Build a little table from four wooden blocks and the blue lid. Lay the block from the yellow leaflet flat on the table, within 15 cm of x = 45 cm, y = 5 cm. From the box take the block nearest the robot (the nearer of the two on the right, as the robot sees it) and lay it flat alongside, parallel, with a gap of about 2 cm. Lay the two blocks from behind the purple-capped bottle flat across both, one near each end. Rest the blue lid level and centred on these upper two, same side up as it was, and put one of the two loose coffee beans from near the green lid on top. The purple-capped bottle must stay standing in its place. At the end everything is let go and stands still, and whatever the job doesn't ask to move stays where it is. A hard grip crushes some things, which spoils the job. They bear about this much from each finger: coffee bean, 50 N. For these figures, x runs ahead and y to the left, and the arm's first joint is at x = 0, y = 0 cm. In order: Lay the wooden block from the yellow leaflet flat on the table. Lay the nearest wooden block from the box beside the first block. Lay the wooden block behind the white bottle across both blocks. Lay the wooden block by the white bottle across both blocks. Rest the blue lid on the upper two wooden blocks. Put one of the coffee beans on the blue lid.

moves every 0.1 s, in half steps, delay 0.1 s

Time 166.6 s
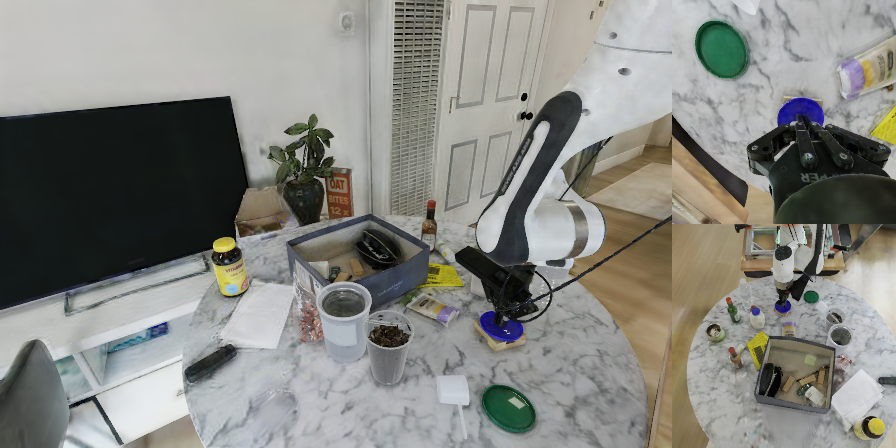C527 R584636388500600499465501594007e603475335

hold
hold
R500502500502500498514
R500502500502500498514
R500502500500500498513
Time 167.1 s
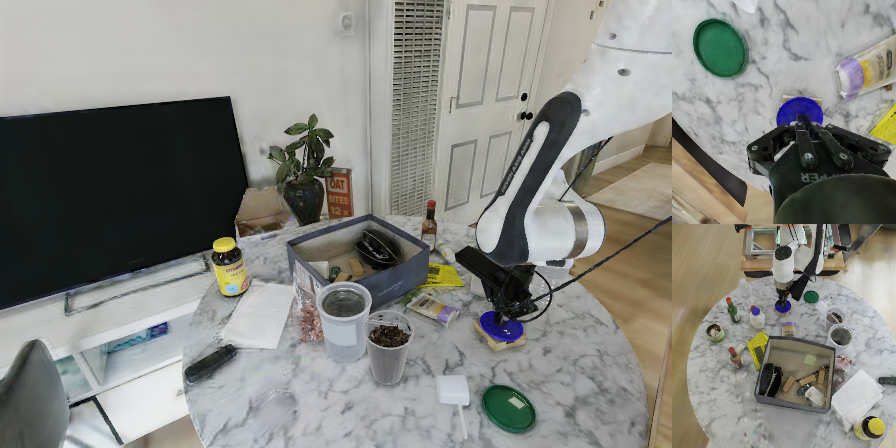C527 R584637388500600500464500593011e603475335

hold
hold
hold
hold
hold
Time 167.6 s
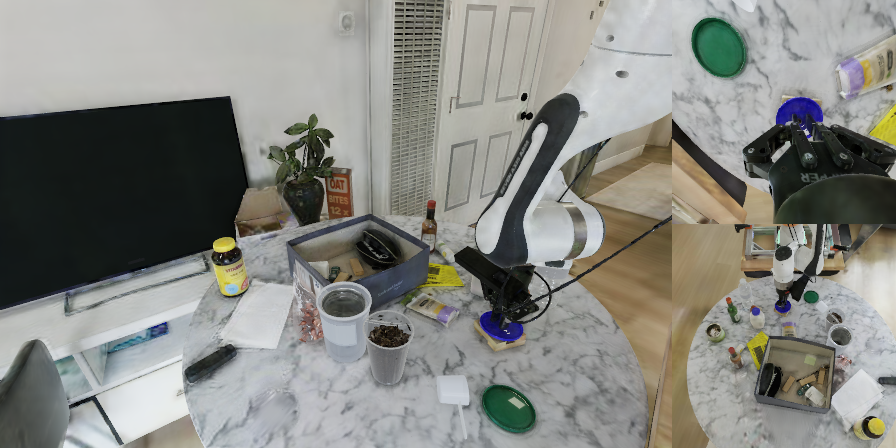C527 R584637388500600500464500593021e603475335

hold
hold
hold
R502482498
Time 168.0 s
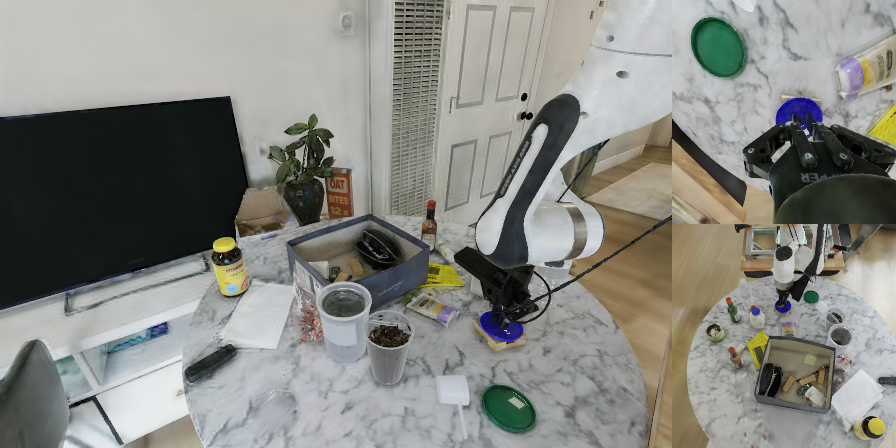C527 R584637389501600500464500593021e602475334

R500466496
R499440494
R495414489
R494392483497502506540
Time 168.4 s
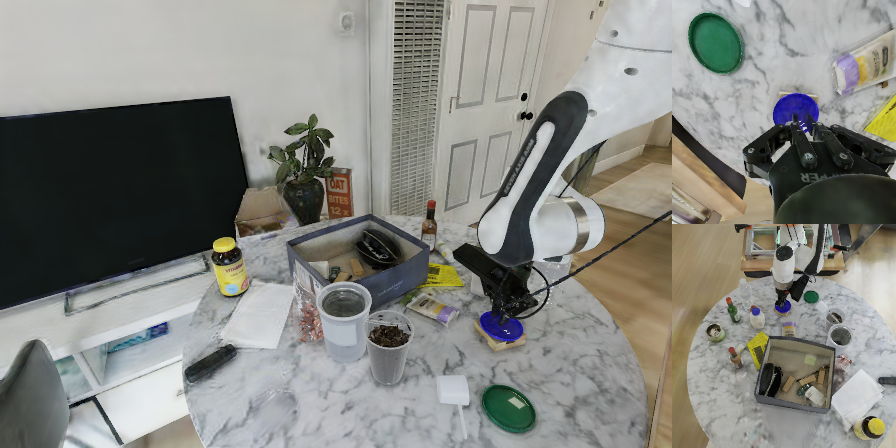C527 R585634391504600501464500593021e604473332

R495380474497502508540
R496384468495502509540
R498392464493502511540
R498424462493502511540
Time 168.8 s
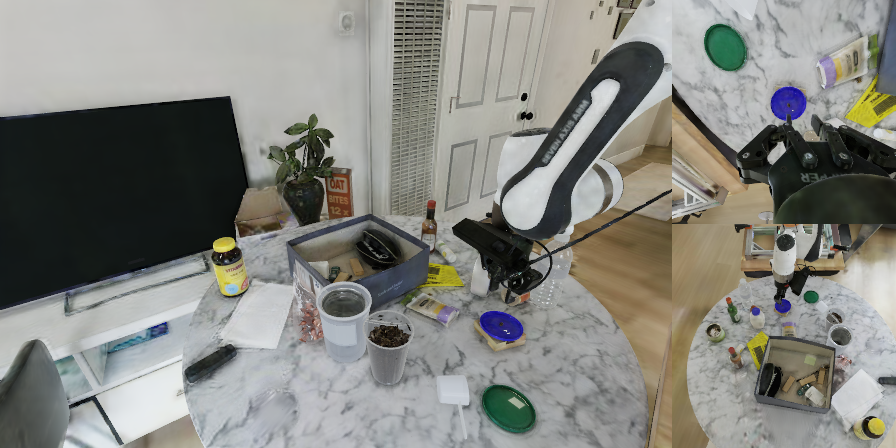C527 R584619393505600503464499593045e614466326

R496452466493502511539
R494476468493502509531
R495488474495500507523
R494492481496500504514
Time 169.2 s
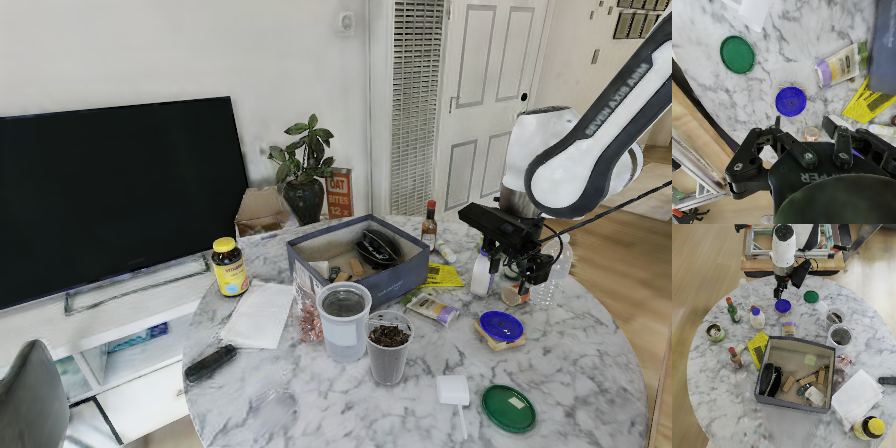C527 R585613391503600502465499594075e626461325

R494492485496500504505
R495492489496500504500
R497492492
R497494494
